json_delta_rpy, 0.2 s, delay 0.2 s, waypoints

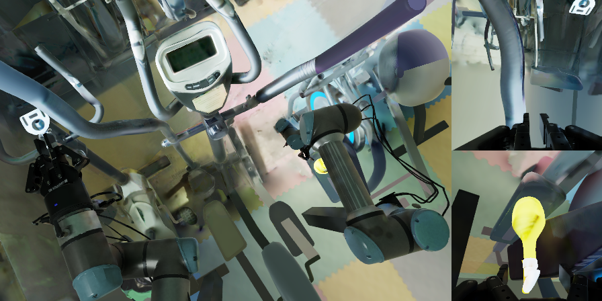R 341 -511 424, -71 -41 -57, 48 -88 4, 70. L 659 325 1485, 99 -4 -10, 3 99 -12, 18. Camera 359 74 2074, 16 -10 -98, -52 -85 0

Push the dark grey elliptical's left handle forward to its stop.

{"right": {"position": {"x": 0.0, "y": 0.1, "z": 0.0}, "rotation": {"roll": 0.2, "pitch": -0.1, "yaw": 0.4}}, "left": {"position": {"x": 17.5, "y": -17.7, "z": 75.7}, "rotation": {"roll": 6.6, "pitch": -0.9, "yaw": -3.6}}}
